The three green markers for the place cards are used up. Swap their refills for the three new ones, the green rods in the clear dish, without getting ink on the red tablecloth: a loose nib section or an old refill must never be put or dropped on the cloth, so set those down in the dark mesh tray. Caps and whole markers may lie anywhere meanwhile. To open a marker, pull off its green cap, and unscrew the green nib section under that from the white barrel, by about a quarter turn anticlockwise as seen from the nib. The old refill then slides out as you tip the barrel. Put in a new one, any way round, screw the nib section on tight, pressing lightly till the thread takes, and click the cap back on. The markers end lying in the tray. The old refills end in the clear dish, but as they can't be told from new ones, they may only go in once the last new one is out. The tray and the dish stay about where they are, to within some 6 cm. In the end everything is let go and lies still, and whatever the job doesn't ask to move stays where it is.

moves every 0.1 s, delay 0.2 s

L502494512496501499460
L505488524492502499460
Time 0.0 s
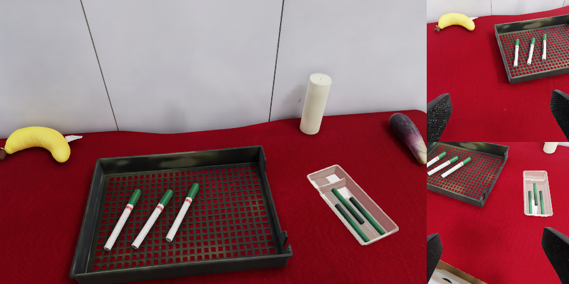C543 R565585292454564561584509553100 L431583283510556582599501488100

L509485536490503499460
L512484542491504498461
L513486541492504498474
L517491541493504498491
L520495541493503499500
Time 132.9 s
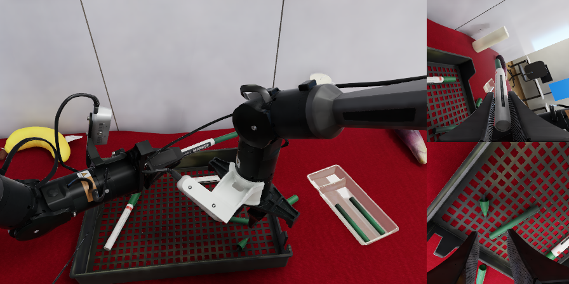C543 R515626336496600502424495565027 L489603353578514561538412472013

R500467517504507508500 L498503498
R500468519504507508500 L498503498
R500468524504507508500 L498502499
R499464529505508509500 L498501500
R500471522504507507500
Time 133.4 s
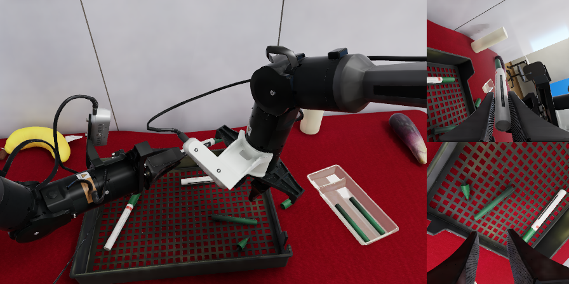C543 R515615344487599508431485571027 L489603353578513561537412471013

R496474523504506507500
R491474528504506508500
R487473532504506509500
R491482524502504507500
R489494519501503505500
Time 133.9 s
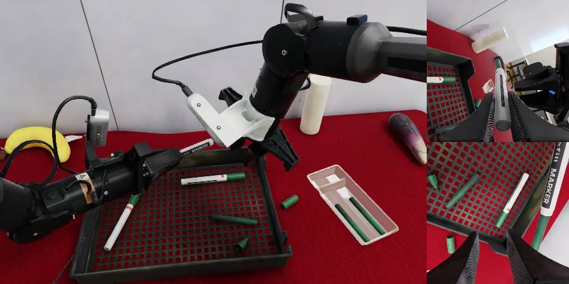C543 R513604355477596517440473575027 L488603353578513561537412472013

R486502516500502503500
R485504516500501503500
R486503514500501503500
R489500510
R493501507
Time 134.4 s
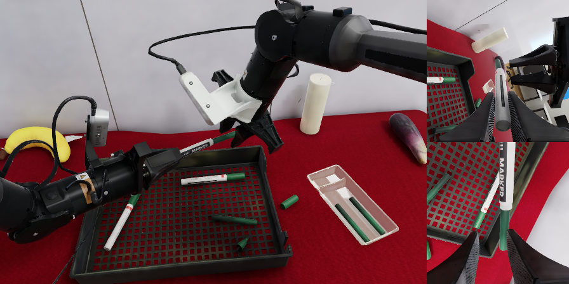C543 R508604364472594519444468577027 L488603353578513561537412472013

R495503504
R496505503
R495505503
R494504504
R494504504
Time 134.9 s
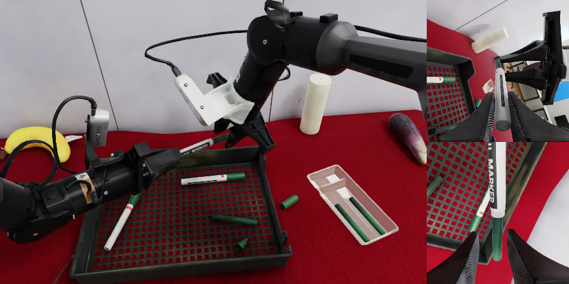C543 R506606366472594519444468577027 L488603353578513561537412472013

R495502503
R496499502
R496497501
R497497501
R497497500
